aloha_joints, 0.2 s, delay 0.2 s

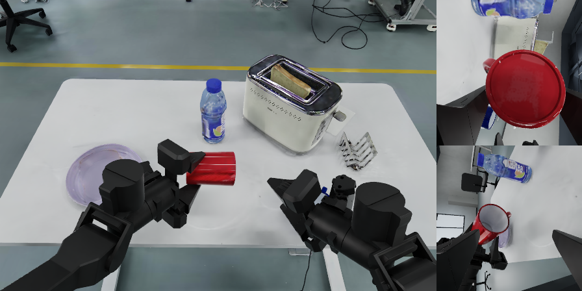R joints 22 37 24 -11 -17 69, 232 -98 189, 70 60 -39, -13 -42 -90, 85. L joints -26 60 23 21 16 -93, 292 59 186, 72 -64 -27, 28 -8 96, 64. Camera -25 28 669, 62 -1 -78, 0 -100 2
[-0.446, 1.049, 0.402, 0.368, 0.276, -1.615, 0.75, 0.388, 0.640, 0.412, -0.189, -0.298, 1.210, 0.99]

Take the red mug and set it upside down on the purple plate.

[-0.234, 0.997, 0.487, 0.032, 0.149, -1.044, 0.67, 0.286, 0.526, 0.478, -0.582, -0.112, 0.517, 1.00]
